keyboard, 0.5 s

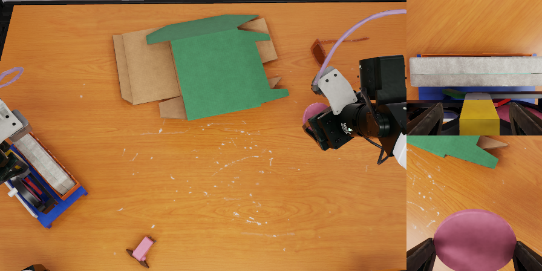R 222 716 340, -30 85 42, 83 2 56, 67. L -380 711 262, 24 94 24, 72 0 -70, 58. Camera 850, -2 92 40, 100 2 0

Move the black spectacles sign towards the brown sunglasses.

R> d2 f15 s10 k3 e1 l1 x5 L> x58
